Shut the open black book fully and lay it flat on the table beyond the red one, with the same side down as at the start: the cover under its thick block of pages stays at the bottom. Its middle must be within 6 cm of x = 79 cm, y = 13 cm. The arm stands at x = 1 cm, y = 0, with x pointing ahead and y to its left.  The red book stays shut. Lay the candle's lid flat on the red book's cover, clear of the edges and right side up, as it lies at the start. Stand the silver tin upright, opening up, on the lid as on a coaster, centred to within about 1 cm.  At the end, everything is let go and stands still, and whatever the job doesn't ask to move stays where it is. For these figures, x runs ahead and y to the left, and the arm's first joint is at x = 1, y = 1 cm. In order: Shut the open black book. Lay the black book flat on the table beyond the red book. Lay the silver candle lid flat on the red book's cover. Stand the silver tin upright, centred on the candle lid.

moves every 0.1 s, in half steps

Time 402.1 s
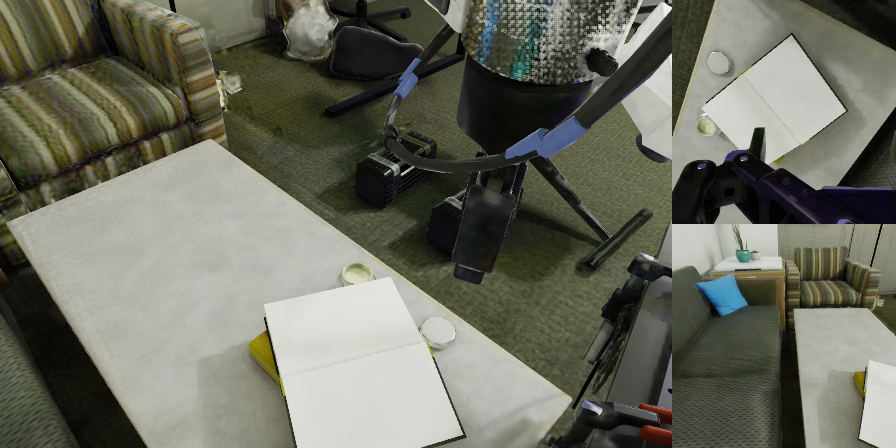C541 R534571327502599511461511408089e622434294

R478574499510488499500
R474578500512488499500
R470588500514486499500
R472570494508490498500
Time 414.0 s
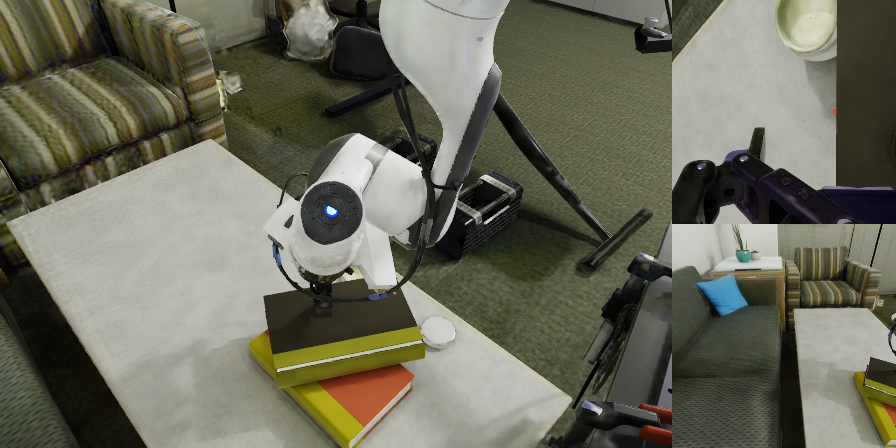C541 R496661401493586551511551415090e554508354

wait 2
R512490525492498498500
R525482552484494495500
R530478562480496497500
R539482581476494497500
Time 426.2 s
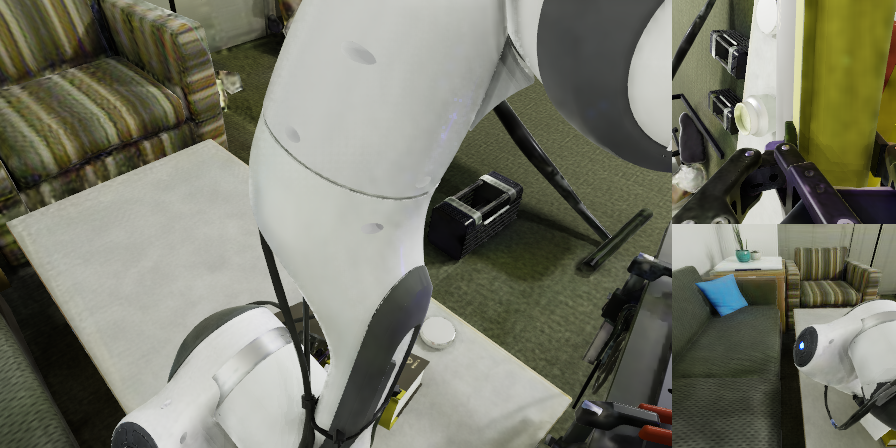C541 R500656353542563565468578446049e537513311

R503472510502500502460
R498484506502500502460
R496488504504500502460
R494490504504500502460
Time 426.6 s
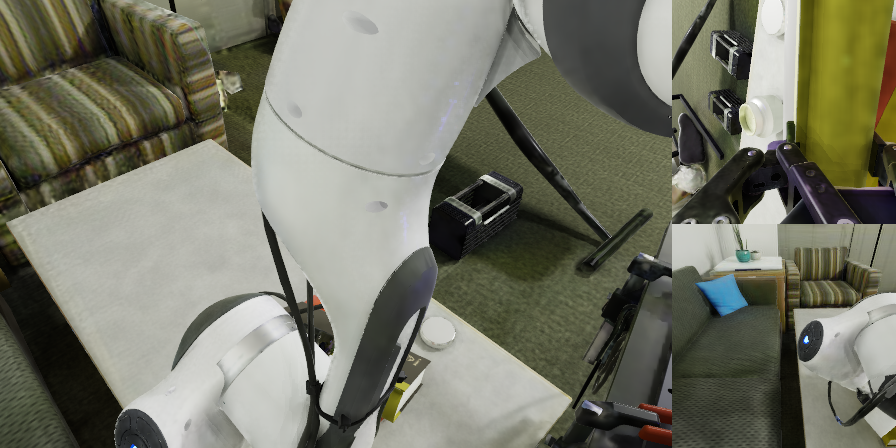C541 R501654354542564565467577445047e537510312

R494490504
R494490504
R494492502
R494492502
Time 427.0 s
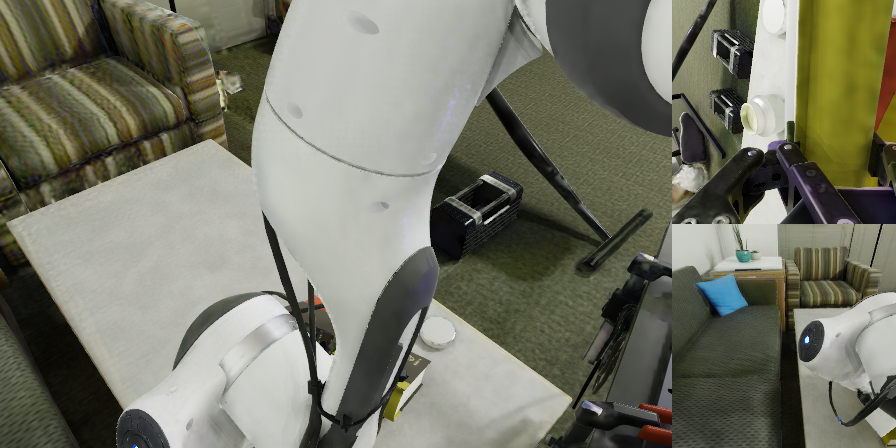C541 R501654355542563565467577446046e537509312

R475458514502498500490
R456422527502496500490
R440418536502482500490
R433422542504470496490
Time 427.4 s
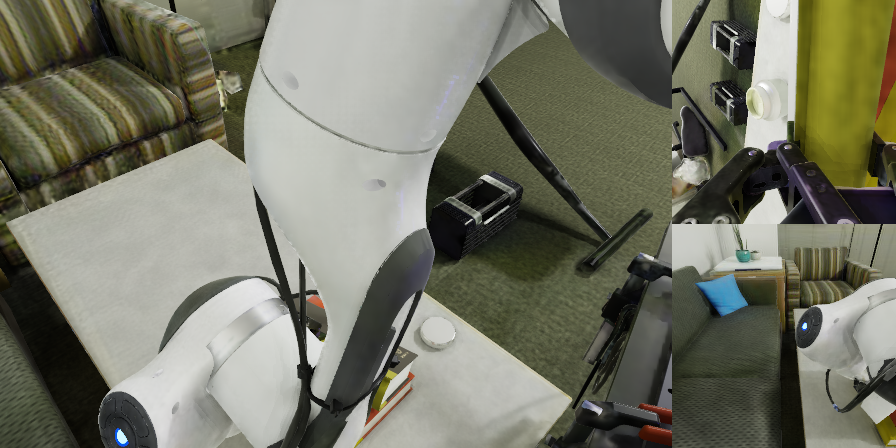C541 R495648357537564567466577446046e537506311

R433446544506456494490
R437470542509446491490
R437488540511442491490
R435494540511440491490
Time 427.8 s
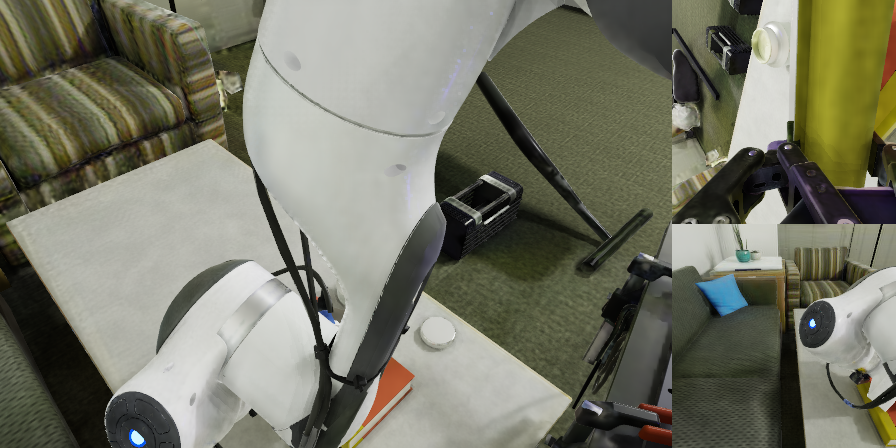C541 R486645362520563575478577441046e537503309

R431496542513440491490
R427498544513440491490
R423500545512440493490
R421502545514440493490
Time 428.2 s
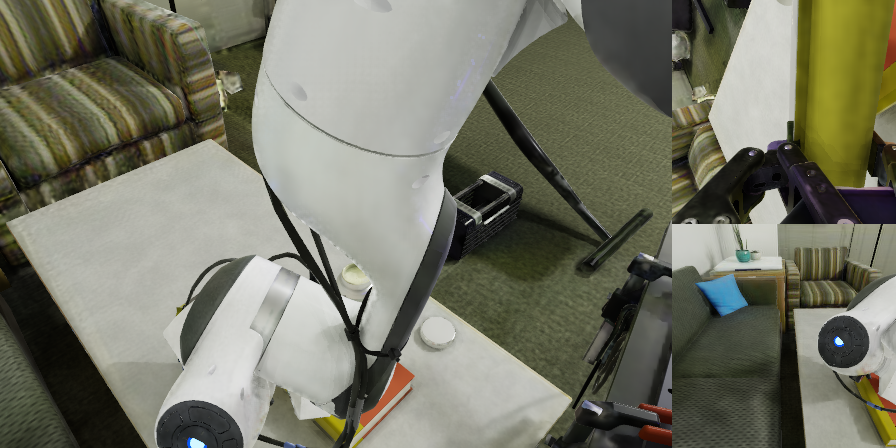C541 R477646366498561579497579439046e537504307

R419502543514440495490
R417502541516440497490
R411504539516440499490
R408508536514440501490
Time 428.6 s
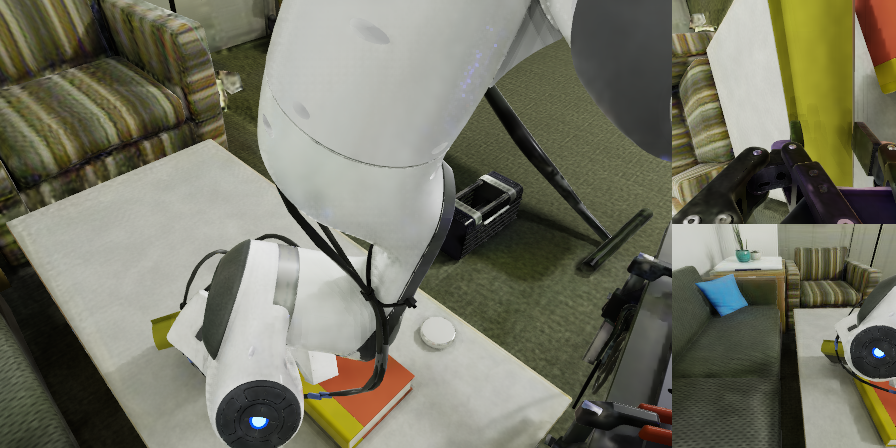C541 R469645371479558579513581443041e537505306

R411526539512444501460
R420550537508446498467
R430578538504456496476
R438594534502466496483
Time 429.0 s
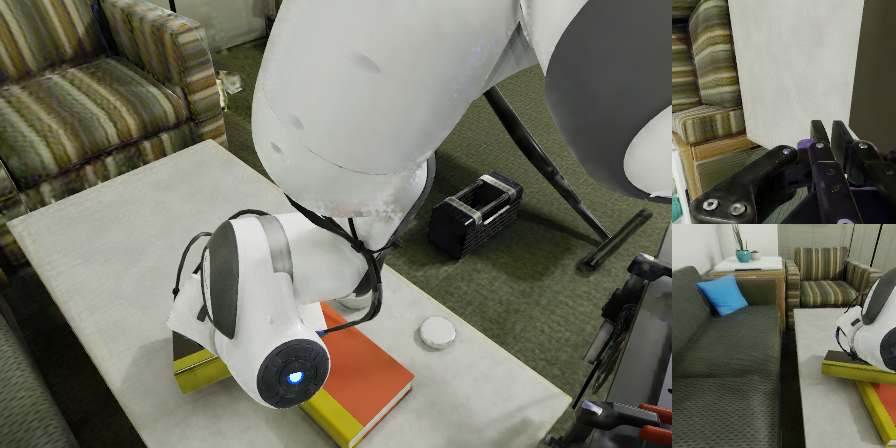C541 R456642379457552574526585455006e537510307

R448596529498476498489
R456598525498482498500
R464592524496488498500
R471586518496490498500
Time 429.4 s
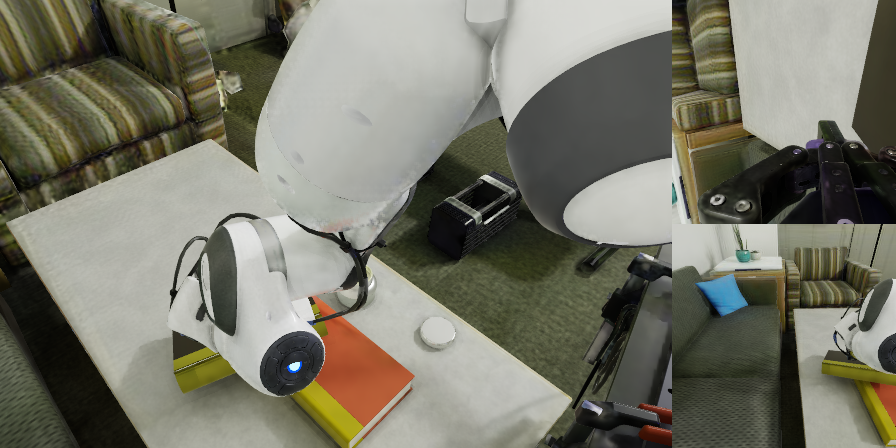C541 R451648383453551572527586457000e537519312

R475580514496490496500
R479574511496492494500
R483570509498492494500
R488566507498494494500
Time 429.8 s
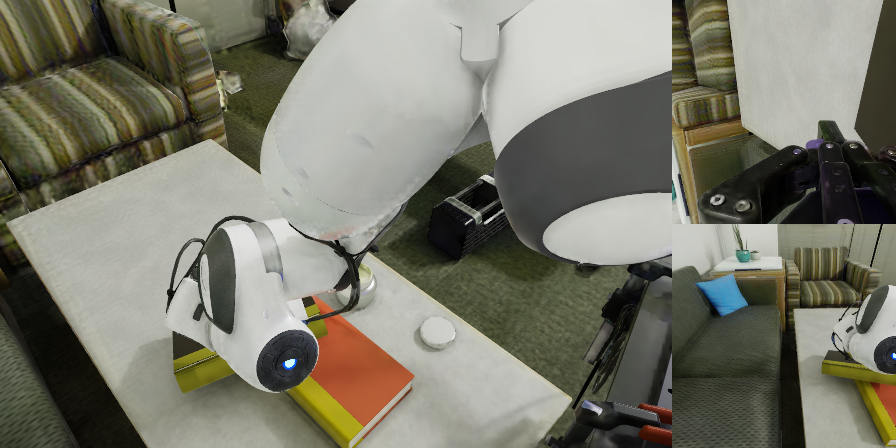C541 R448652386451551571527586457000e538525315

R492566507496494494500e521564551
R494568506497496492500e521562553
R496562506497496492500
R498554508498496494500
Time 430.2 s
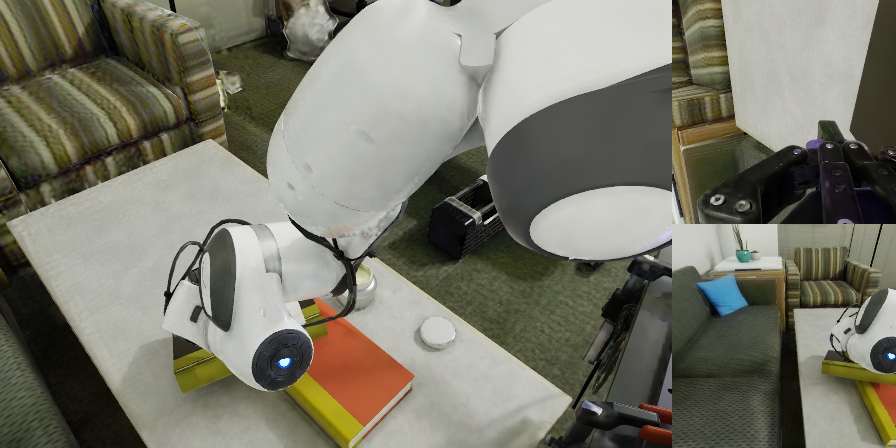C541 R447655387451552570529585457000e539528319

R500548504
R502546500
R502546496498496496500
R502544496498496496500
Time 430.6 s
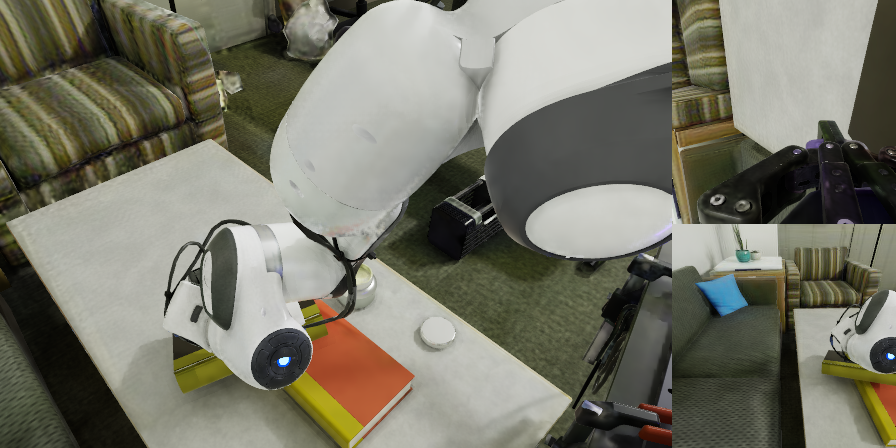C541 R447657387452553570529585456000e540530320

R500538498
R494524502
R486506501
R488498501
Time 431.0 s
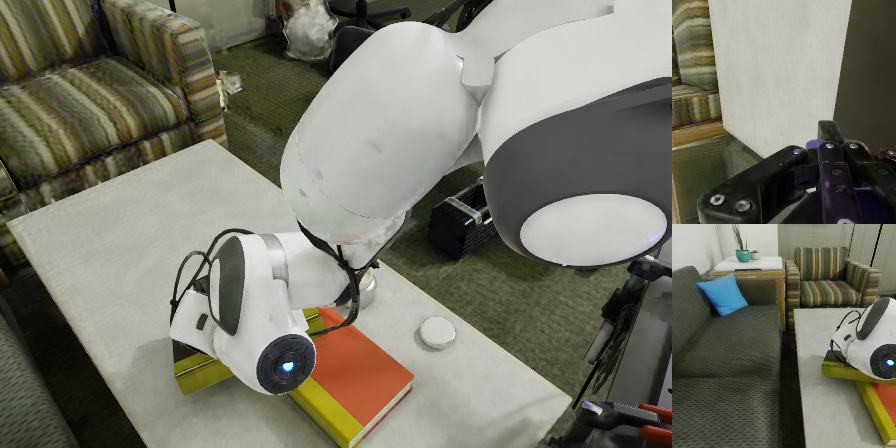C541 R447661388452554569531584456000e541534322

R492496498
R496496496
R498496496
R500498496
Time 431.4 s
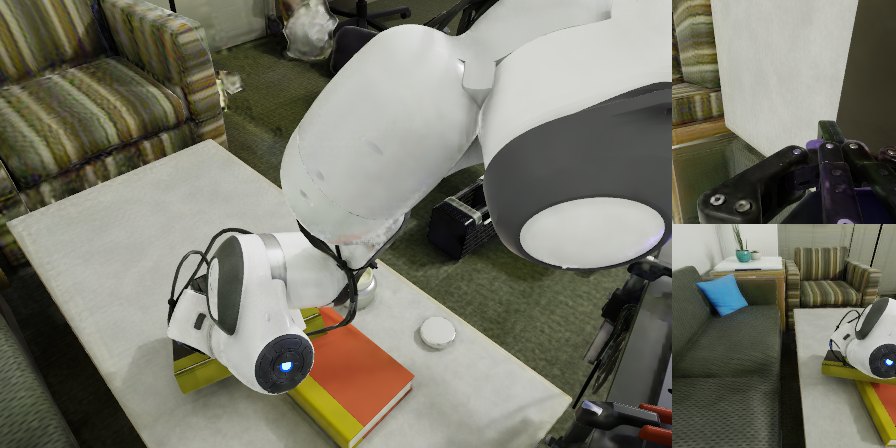C541 R446661388451553569531585456000e541535323

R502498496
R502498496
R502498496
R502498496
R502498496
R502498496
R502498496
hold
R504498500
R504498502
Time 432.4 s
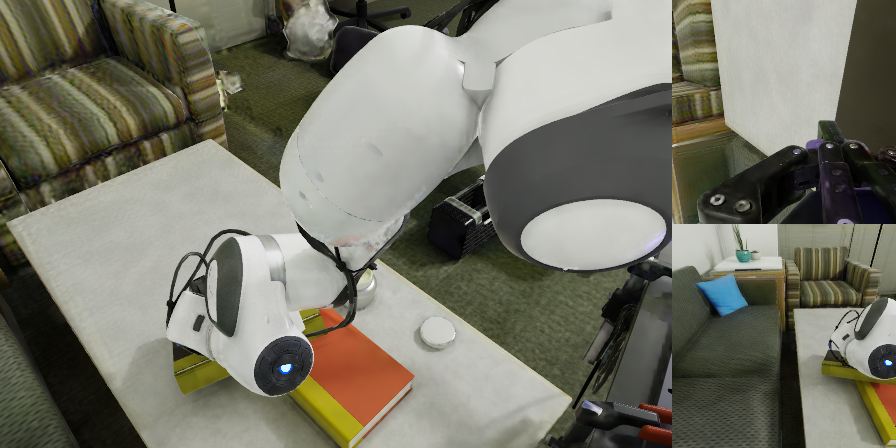C541 R446661387451553569531585457000e541534322

R506498502
R506498502
R521472479500502498516
R537446454500502498516
R548434435500508496529
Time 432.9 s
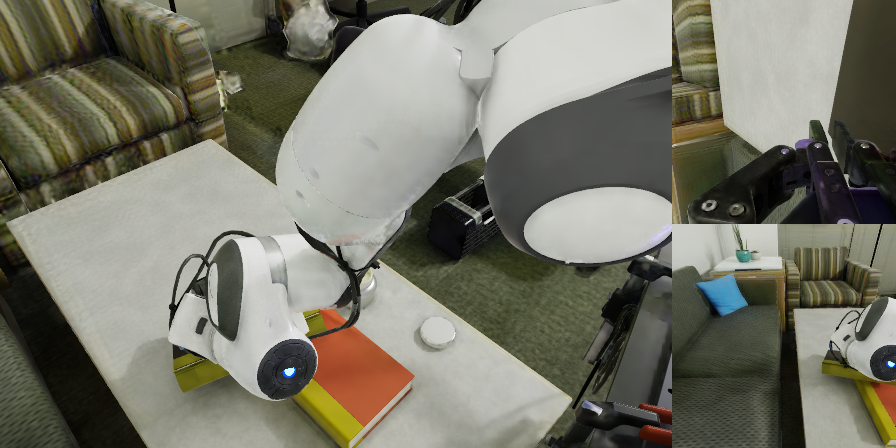C541 R448659384452554569532584457015e540530320

R555426425502512492520
R559432427503520488533
R564444434503528484527
R566458440503530480534
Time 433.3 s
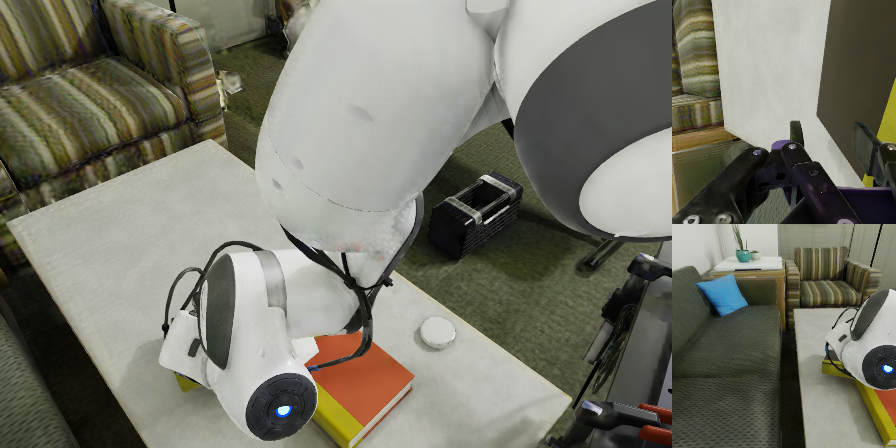C541 R455652372460555573532583455046e537517310

R562466442503530478525
R557492455503526480529
R548512469503522484519
R533516486501516490510
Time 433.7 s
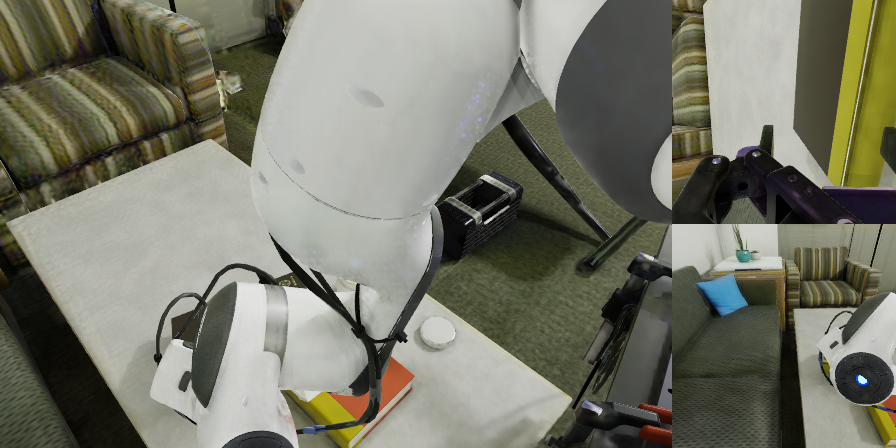C541 R463652363473556578533581452079e537512306

R520526501500510494511
R507530510500506496510
R501536514500506498508
R497538514
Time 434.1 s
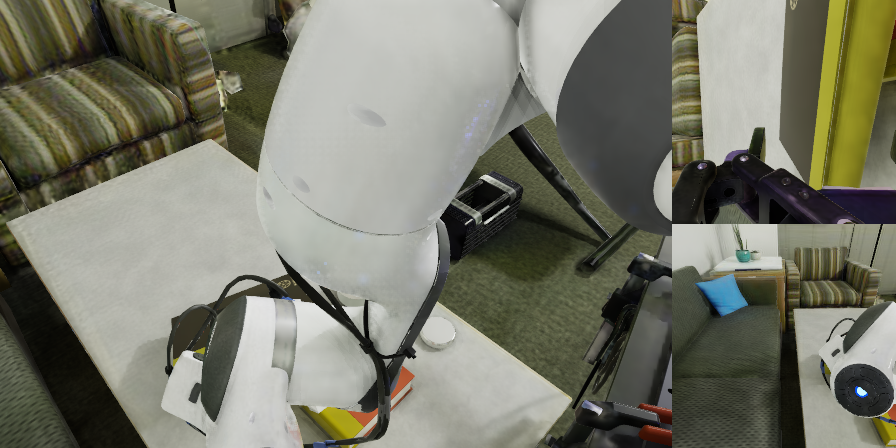C541 R468655362476557579534581452090e537514305

R491536513
R485532513
R481530513
R481530513
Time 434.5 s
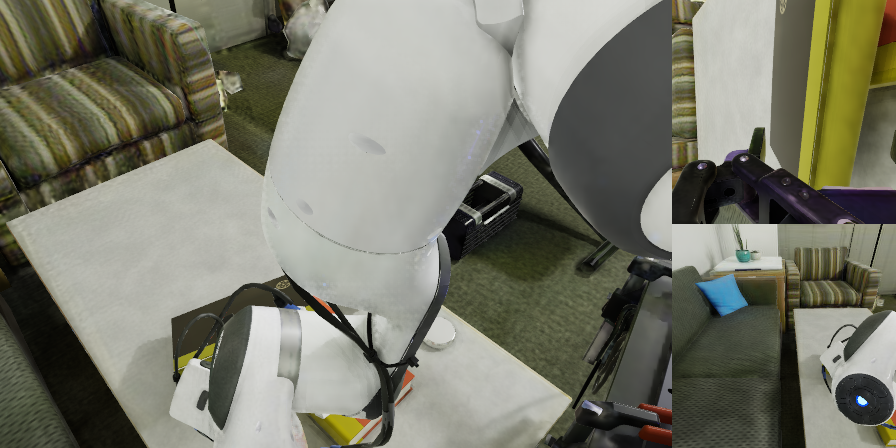C541 R469658362477557579535580452090e537516305

R481530513
R481526513
R481522513
R481516513
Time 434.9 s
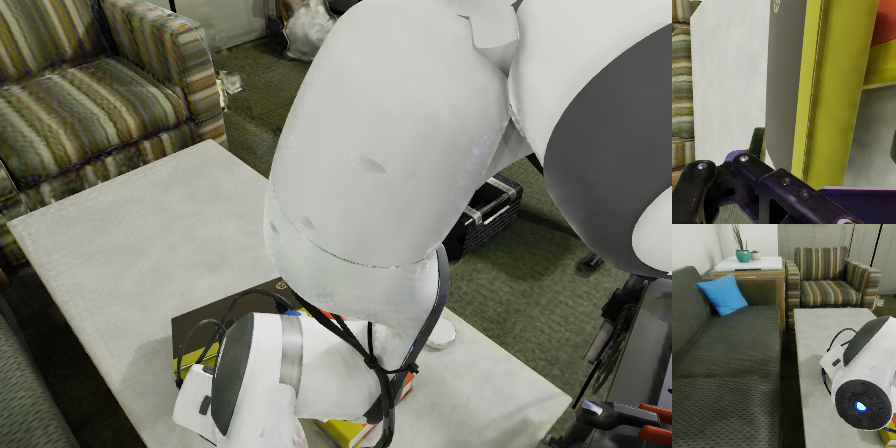C541 R469660362477557579536581453090e537518305

R479512513
R479512513498506502500
R481512513498506502500
R481510513
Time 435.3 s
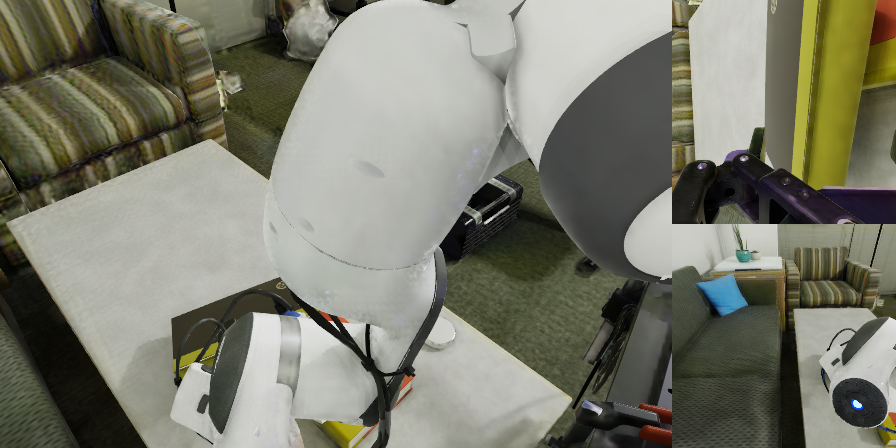C541 R469661363478557579534581452090e537519306

R483506509
R486502503
R490500499
R494498496
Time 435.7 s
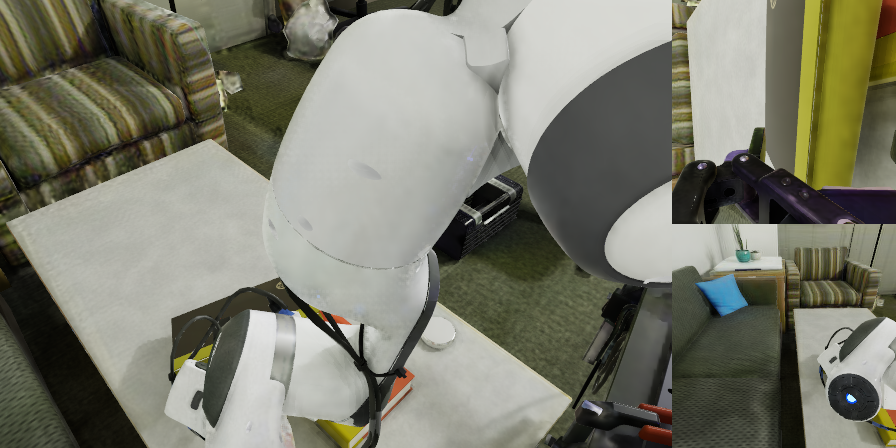C541 R467662364478557579533580451090e537522307

R498498496
R502496498
R502496500
R504496500
R504496500
R504496500
R504496500
R504496500
R504496500
R504498500
R501510518498500502500
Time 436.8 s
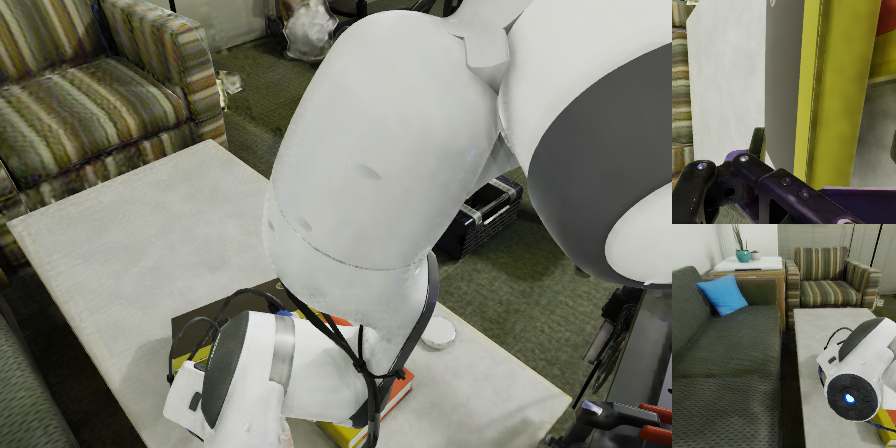C541 R466662364478557579534580451090e537522307

R498524534496500502500
R495536550494500504500
R489546555492500505500
R483544545492498505500
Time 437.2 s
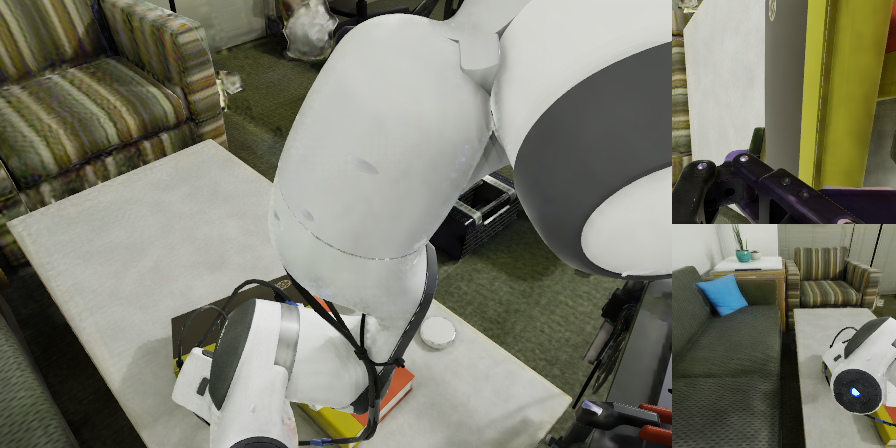C541 R468665370481558579532580449090e537524311

R476542537494496504500
R470540528496494504500
R468536524496494504500
R471532516496494504500
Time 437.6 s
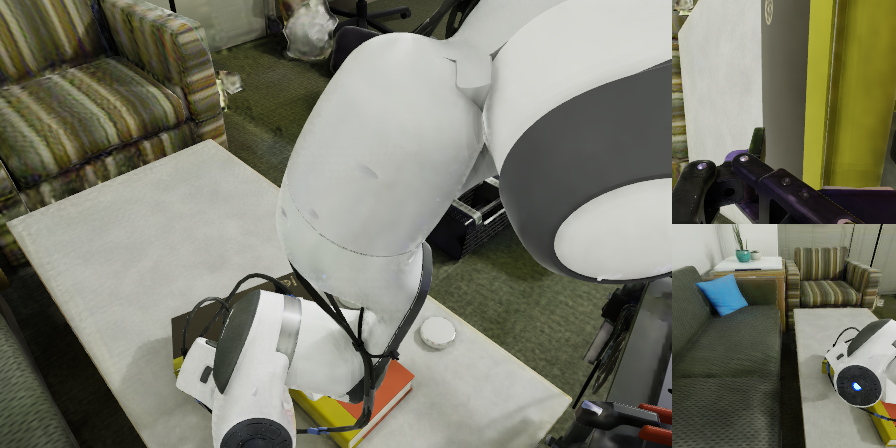C541 R467668375481559579531580448090e538529314

R475530516496494504500
R477528515496494502500
R477526517496494502500
R477526517496494502500
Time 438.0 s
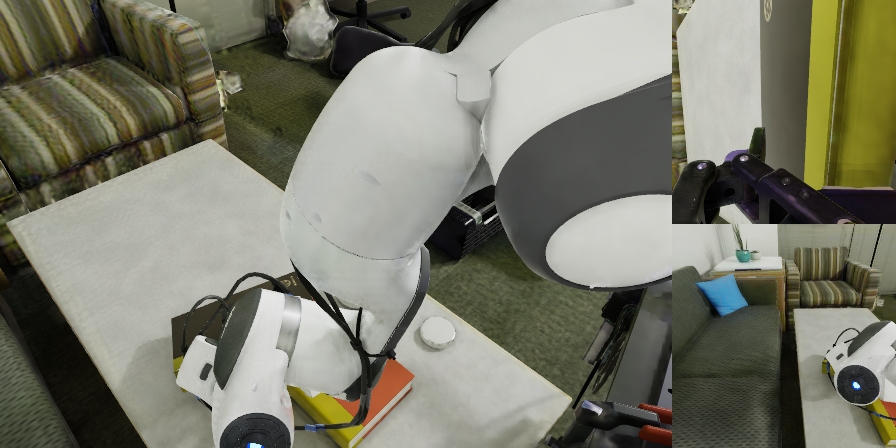C541 R466670377480559579531580448090e539532316

R479528517496494502500
R479526515496494502500
R481524509496494502500
R482520505496496504500e511524521
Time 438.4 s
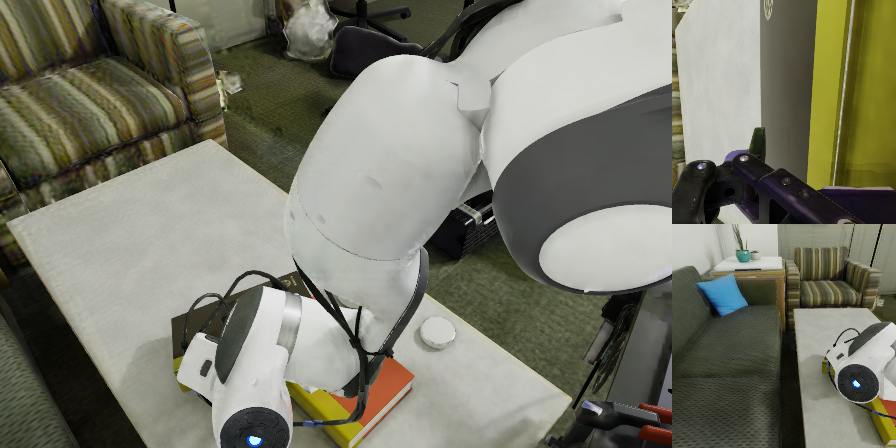C541 R466671379480559578532580448090e540534317

R484516501496496504500e509520519
R484514501496496502500
R486512503
R486510501
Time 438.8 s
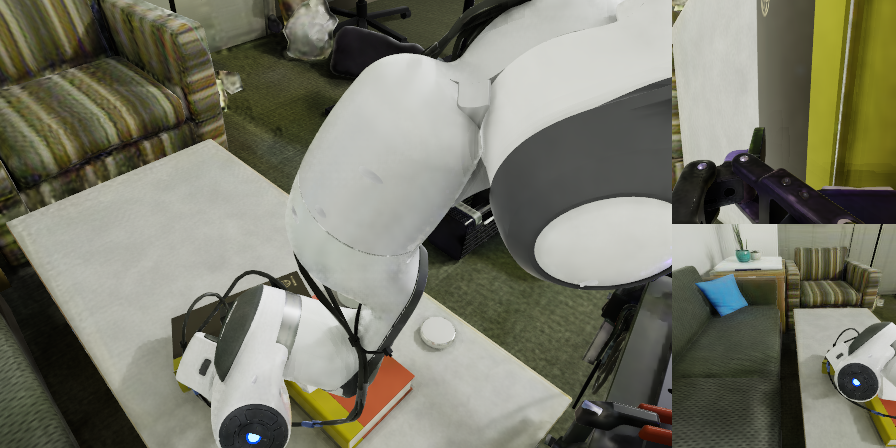C541 R465672379480560578532579447090e540535318

R488510501
R492510500
R496506500
R498504498
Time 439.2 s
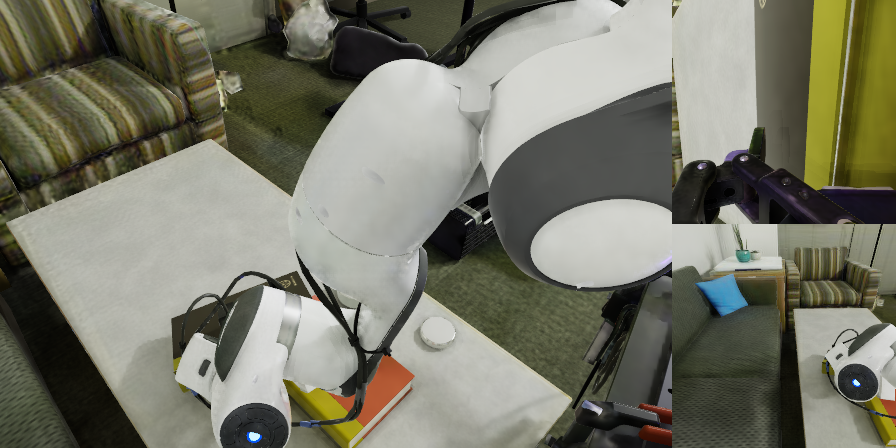C541 R464673379479560577532579448090e541536319

hold
hold
hold
hold
hold
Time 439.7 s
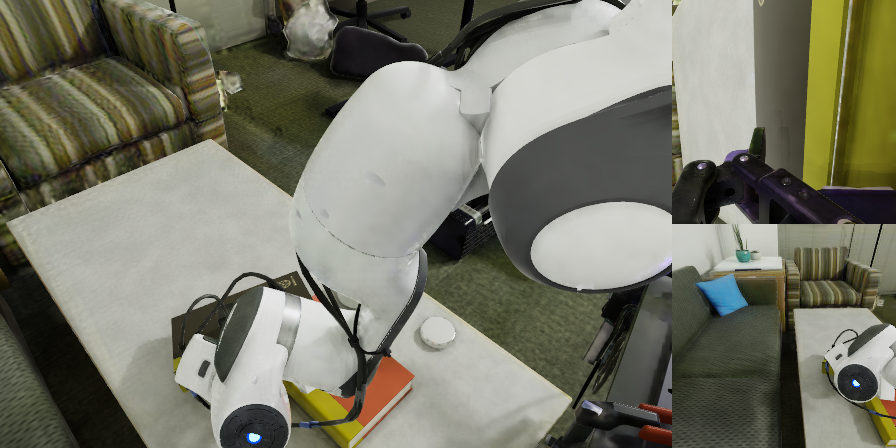C541 R464673379478560577532579448090e541537319

R500482498500500502485
R498466498500500504485
R498454498498502506471
R502444498498504508481
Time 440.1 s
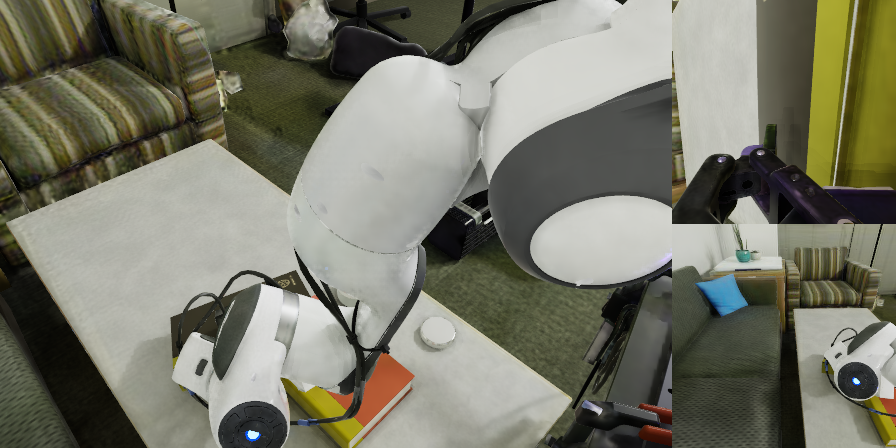C541 R462672378477560576532579447070e541535320

R504438504497506510466
R503430510499508510475
R503438510502506508460
R508452504502504506460
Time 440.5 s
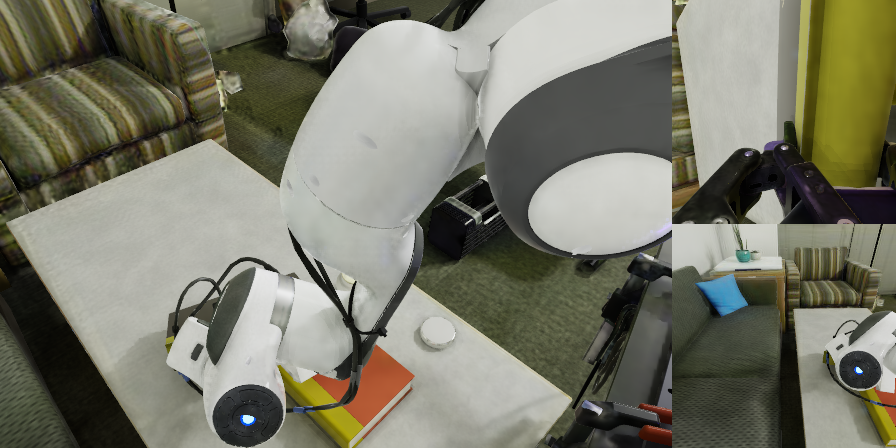C541 R461666380477560577528579446049e540530320

R510468499500502504460
R512478495500502502460
R512480493500502502460
R512482493500502502460
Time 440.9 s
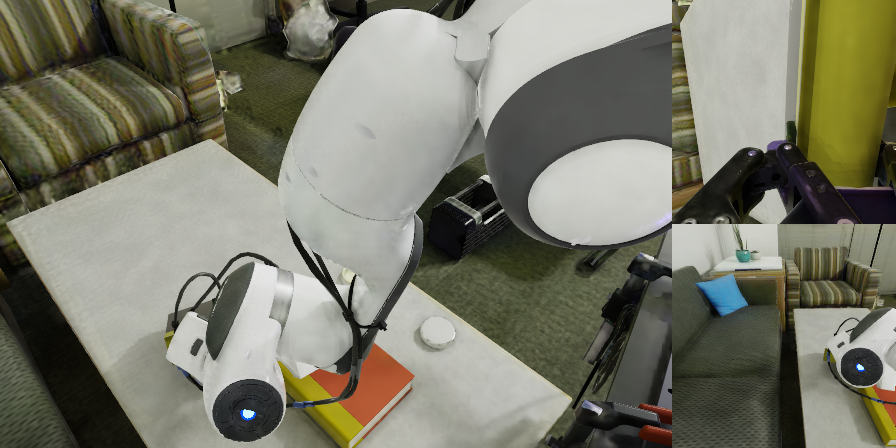C541 R461665380476560577527580446046e539529320

R512482493
R510484493
R508486495
R506490498
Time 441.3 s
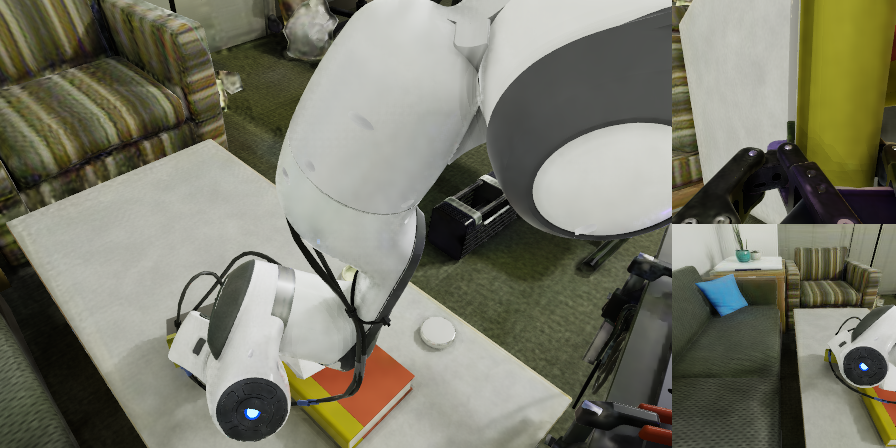C541 R463664379476560576527579445046e539526319

R502492502
R500496506
R498498508
R498498508
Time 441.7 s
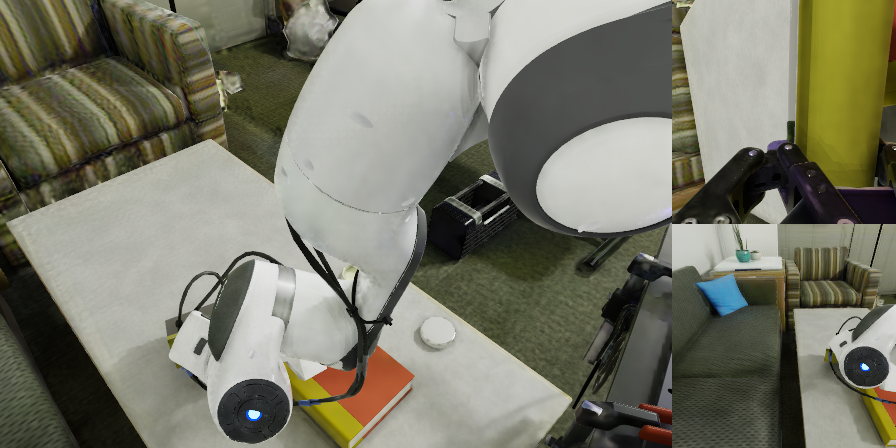C541 R463663379477560576526579445046e538525318

R498498508
R498498508
R498498508
R498498508
R498498508
R498498508
R498498508
R498498506
R498500506
R496500504
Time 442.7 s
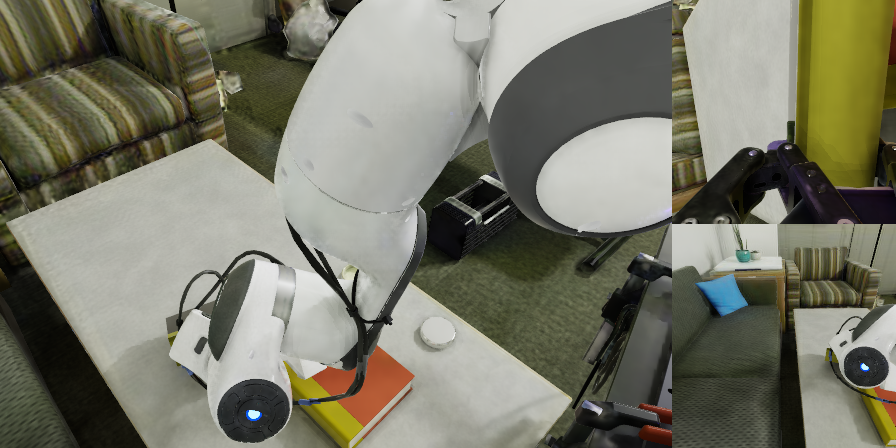C541 R463663379477560577526580446046e538525318

R496502502
R496502502
R496502500
R496502500
R496502500
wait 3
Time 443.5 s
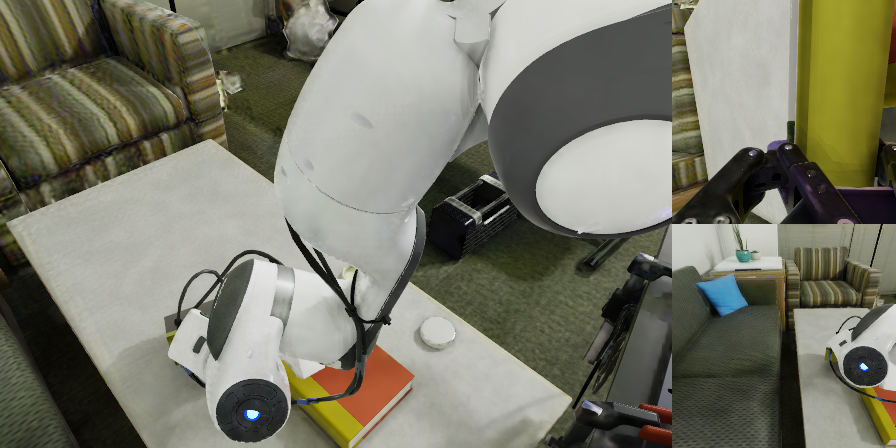C541 R463663379476559577526580446046e538525318

hold
hold
hold
hold
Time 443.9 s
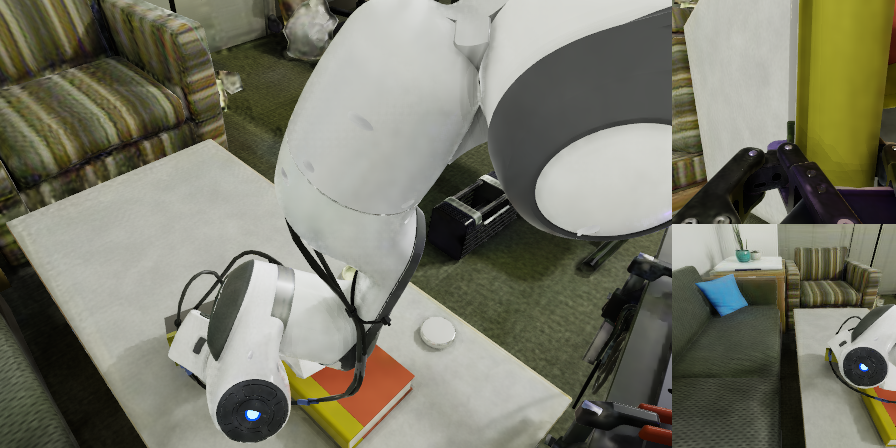C541 R462663380476559577526580446046e539526318

hold
R487488509500498500490
R473476518500494500490
R456478525502482502490
R442482530504470504490
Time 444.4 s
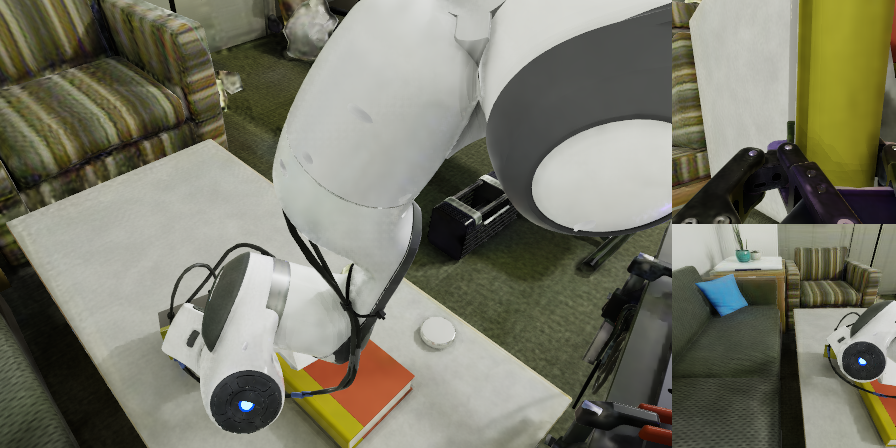C541 R459661382474558577528581448046e539526319

R434494530506456506490
R430506528505450508490
R449514517502462508490
R455522513502468508490
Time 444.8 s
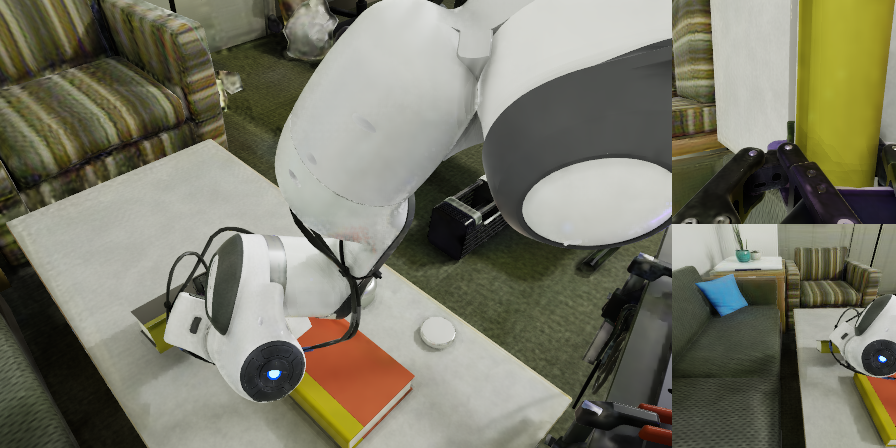C541 R451659387458555572537583459046e540530321

R457524507500470508490
R460522506500472508490
R468526504498478506490e520548527
R478528503496486506490e520546529
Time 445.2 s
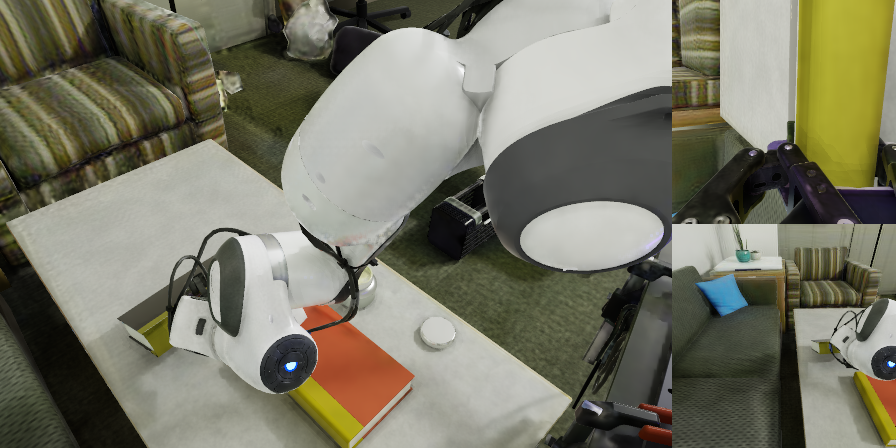C541 R446661388449552568540585465046e542536323

R484530501494492504490
R490524501494496504490
R492524500494496502490
R490524497496494502490
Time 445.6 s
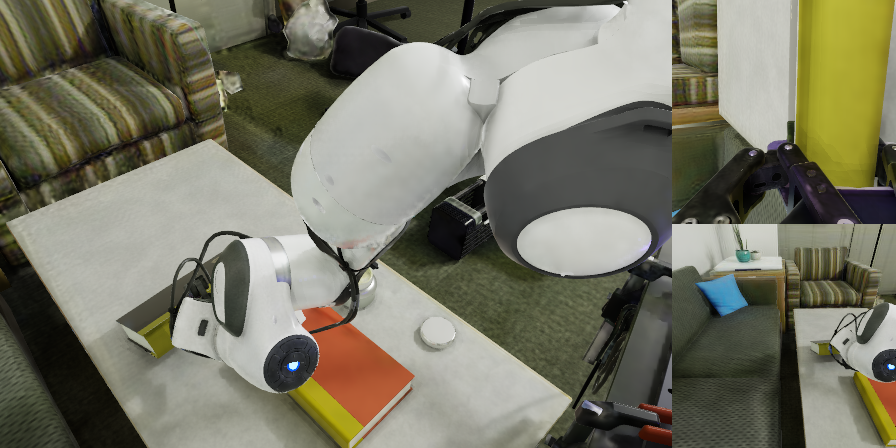C541 R445664389448552568539585465046e543540325

R490526495496494500490
R492526496496494500490
R494522496494496500490
R496518496494496500490
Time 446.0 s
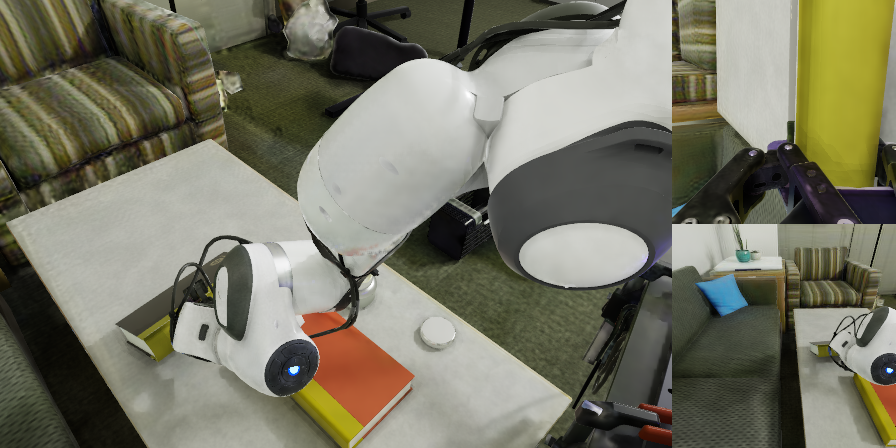C541 R444666390447551567539586466046e545543326

R496514496494496500490
R496510496494498500490
R496508494494498500490
R498508494494498500490
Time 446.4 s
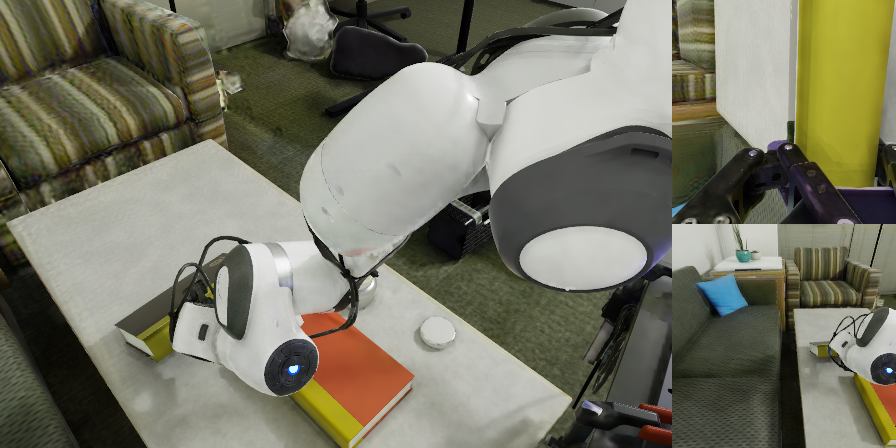C541 R444667389446552567539585465046e546545327

R500508496
R500506498
R500504498
hold
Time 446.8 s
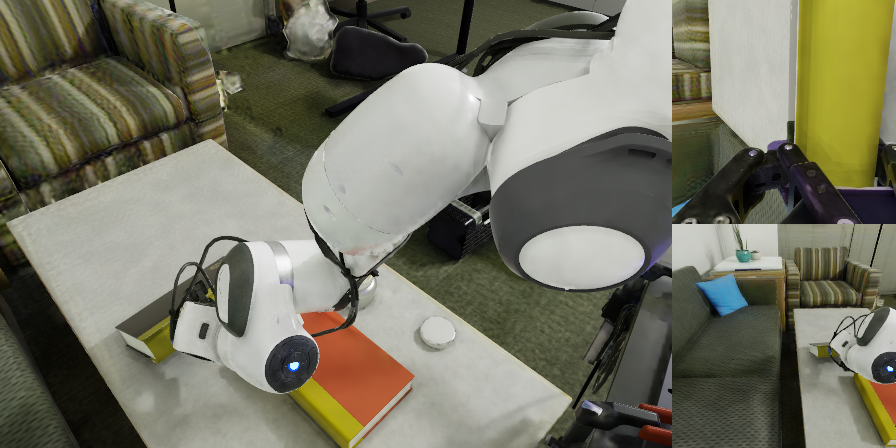C541 R444667389446553566539585464046e546545327

hold
hold
hold
hold
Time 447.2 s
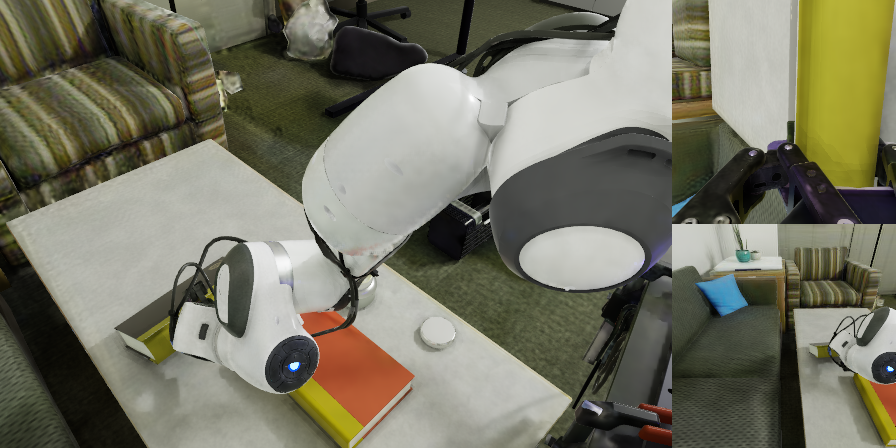C541 R444667389446553565539585464046e546545327

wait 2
R502504500
R502506500
R500510500
R500514500
R500516502
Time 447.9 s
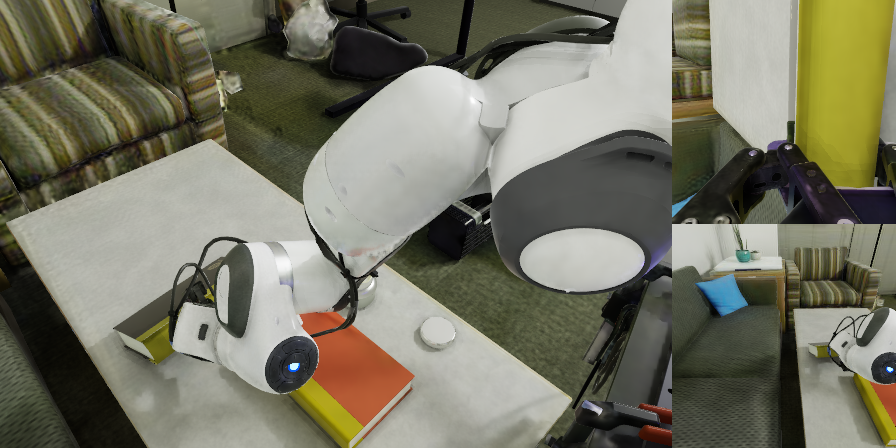C541 R443668389446553565539585464046e547546328

R502520502
R504524500500500498514
R506526498498500498512
R517534491498500498531
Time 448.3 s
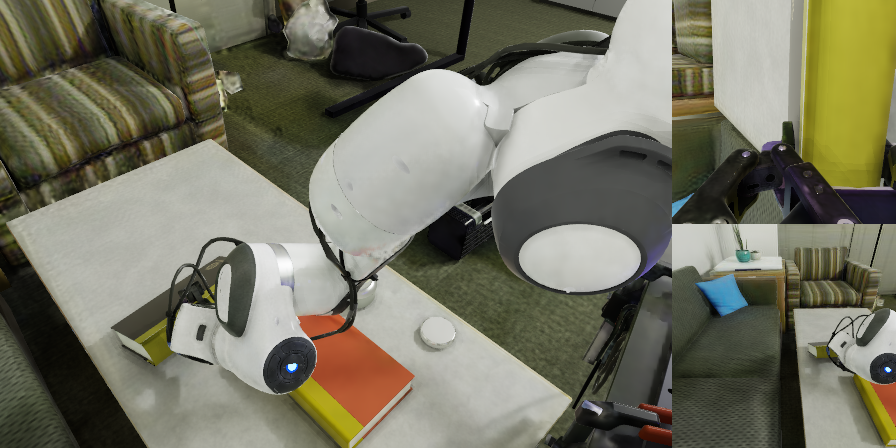C541 R442668389445552565539585465057e548548329

R529542484498502498524
R542548473498502498528
R549552461498502498519
R553544455498504498510
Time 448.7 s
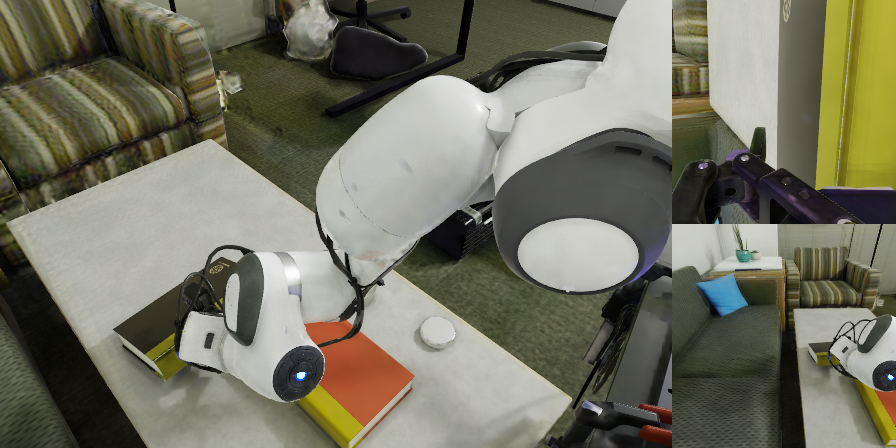C541 R444672388445552565539585466089e549550329

R555534451
R555522449e469446482
R557512451e467434484
R548504463494504498500
